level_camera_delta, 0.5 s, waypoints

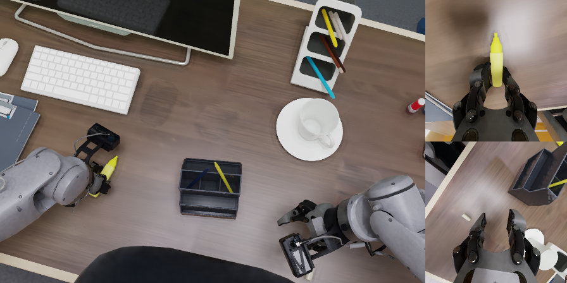R 156 884 62, -58 81 -8, -39 -20 90, 47. L -270 1020 191, 9 98 15, 87 0 -49, 23. Camera 1034, 0 96 27, 100 0 0

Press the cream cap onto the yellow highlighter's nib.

R571561445513417459501 L500500500500500500477
